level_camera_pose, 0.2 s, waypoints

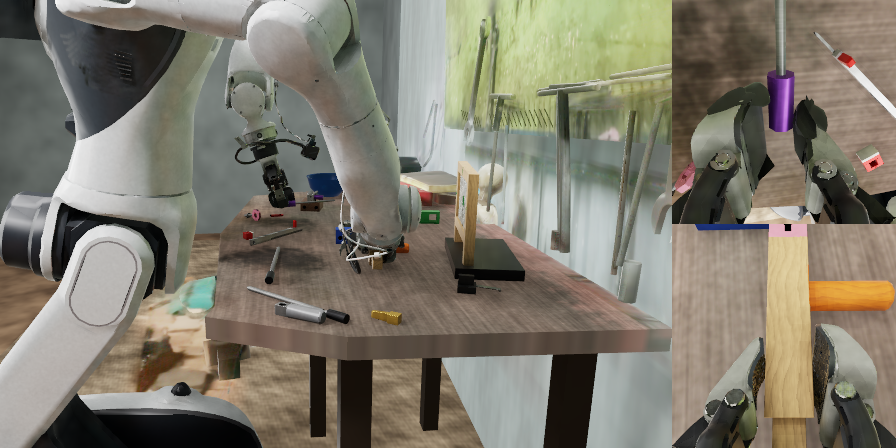R 78 313 1076, 1 50 87, 100 0 -1, 28. L -123 276 1334, 32 94 -11, 9 -15 -99, 14. Camera 336, 0 24 97, 100 0 0
R520578519501550587600500499028 L469569584532594489509485401014

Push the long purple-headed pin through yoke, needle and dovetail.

R520578519501550587600500499000 L467569577531595490509486401000
